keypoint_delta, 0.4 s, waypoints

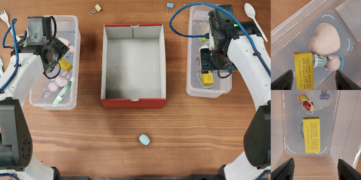R 241 786 324, 10 99 9, 99 -10 1, 51. L -264 824 392, -10 88 46, 62 -31 72, 51. Camera 906, 0 95 31, 100 0 0

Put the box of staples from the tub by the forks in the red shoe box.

R500500500504500500495500500 L502508493498505493502501500
